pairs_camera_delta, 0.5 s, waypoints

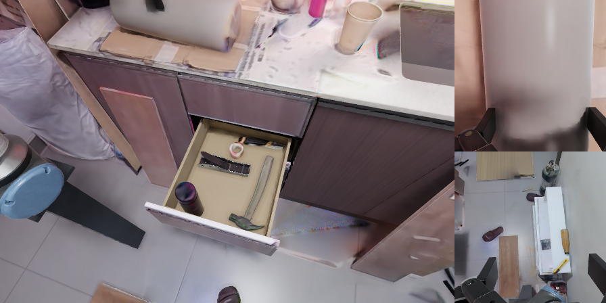R -495 300 -275, 48 56 68, -31 83 -46, 88. L -155 -401 652, 12 52 84, -31 83 -47, 87. Camera 898, -5 -49 -87

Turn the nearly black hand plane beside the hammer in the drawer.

L: position x=-1 y=-13 z=-23 rotation rx=+0.2 ry=+0.1 rz=-0.1 grip=+1
